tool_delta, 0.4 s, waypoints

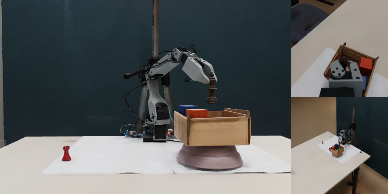R 129 -12 505, 46 58 -68, -83 1 -55, 14. Camera 141, 0 5 100, 100 0 0

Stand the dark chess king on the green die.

R477497517501502498486
